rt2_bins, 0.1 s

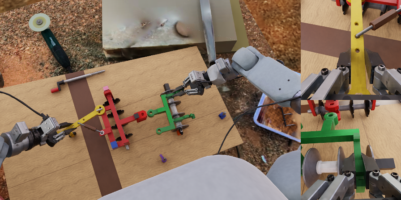R 412 -201 194, 7 86 -50, 100 -8 0, 10. L 418 191 216, 16 -69 -70, -97 -22 0, 18. Camera 101 9 1213, 30 -11 -95, -35 -94 0

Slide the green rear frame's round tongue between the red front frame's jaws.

0 128 130 128 128 128 128 255 128 128 128 128 128 128 255
